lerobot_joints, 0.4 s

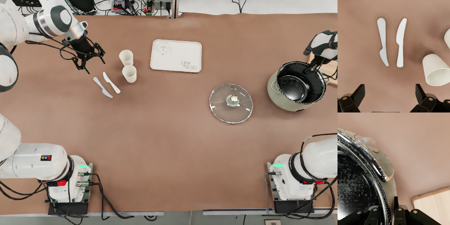R joints -3 15 -15 -131 8 147 -75, 509 -698 95, 3 1 -100, 77 -64 1, 19. L joints 0 15 -5 -118 -19 112 -35, 479 416 162, -35 -30 -89, 64 -76 0, 89. Camera -93 68 1033, 36 -1 -93, -1 -100 1
{"right_j1.pos": -3.1, "right_j2.pos": 14.8, "right_j3.pos": -15.4, "right_j4.pos": -131.0, "right_j5.pos": 8.4, "right_j6.pos": 146.5, "right_j7.pos": -75.4, "right_grip.pos": 22, "left_j1.pos": 0.5, "left_j2.pos": 15.0, "left_j3.pos": -5.1, "left_j4.pos": -117.8, "left_j5.pos": -18.6, "left_j6.pos": 111.7, "left_j7.pos": -34.6, "left_grip.pos": 99}

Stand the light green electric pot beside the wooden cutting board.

{"right_j1.pos": -3.5, "right_j2.pos": 15.8, "right_j3.pos": -15.6, "right_j4.pos": -131.7, "right_j5.pos": 7.5, "right_j6.pos": 146.9, "right_j7.pos": -75.1, "right_grip.pos": 0, "left_j1.pos": 0.5, "left_j2.pos": 15.0, "left_j3.pos": -5.1, "left_j4.pos": -117.8, "left_j5.pos": -18.6, "left_j6.pos": 111.7, "left_j7.pos": -34.6, "left_grip.pos": 100}
